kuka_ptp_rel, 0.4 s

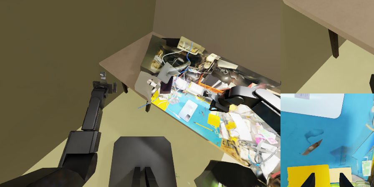R joints -8 55 20 -83 -41 49 70, 423 -422 70, 0 1 -100, 83 -56 -1, 27. L joints 5 -8 -1 87 0 0 -35, 601 260 78, 83 7 -55, 0 -99 -13, 99. Torso joints 40. Base. Camera 219 26 597, 50 0 -86, 0 -100 0

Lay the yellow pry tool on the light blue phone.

R: PTP_REL {A1 17.33, A2 4.58, A3 -1.87, A4 -17.43, A5 4.95, A6 -8.71, A7 -5.05}
R: GRIP(28.1)
